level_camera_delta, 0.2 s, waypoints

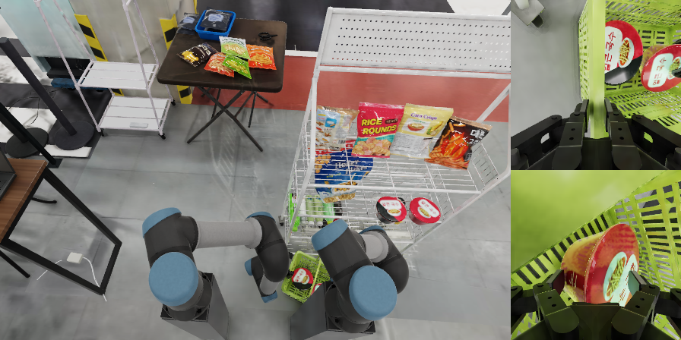R 456 1761 341, -39 89 -25, -75 -46 -48, 73. L 209 1661 409, 34 93 -17, 83 -38 -41, 17. Camera 1849, 2 83 56, 100 -2 0

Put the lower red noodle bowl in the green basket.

R497502499500500500505 L500500500500500500483
